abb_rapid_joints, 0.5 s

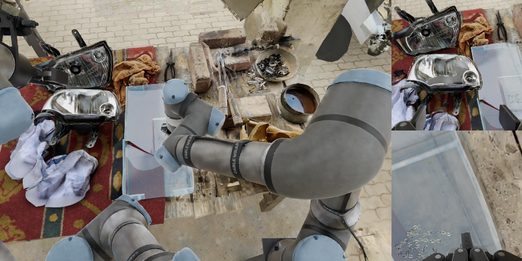R joints -36 -111 -111 -47 89 69, 432 57 35, 2 0 -100, -25 -97 0, 2. L joints -45 -54 -110 -85 70 42, 377 363 429, 49 0 -87, -2 -100 -1, 88. Camera -38 17 923, 50 -2 -87, -1 -100 2
T_ROB_R: MoveAbsJ [-35.7,-111.4,-111.2,-46.9,89.0,68.6], vmax, fine, tool0;
T_ROB_R: g_MoveTo 1.6;
T_ROB_L: MoveAbsJ [-45.3,-53.6,-109.7,-85.0,70.0,42.0], vmax, fine, tool0;
T_ROB_L: g_MoveTo 87.6;

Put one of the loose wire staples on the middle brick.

T_ROB_R: MoveAbsJ [-35.6,-111.2,-111.0,-47.7,88.8,68.8], vmax, fine, tool0;
T_ROB_R: g_MoveTo 0.3;
